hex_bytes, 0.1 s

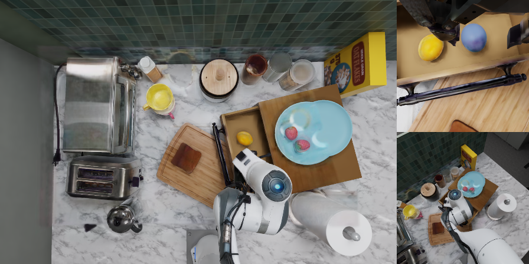R 167 899 -104, 0 100 0, 1 0 -100, 72. Camera 1070, -2 100 4, 100 2 0

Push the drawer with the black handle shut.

6907FB8217F7802756215
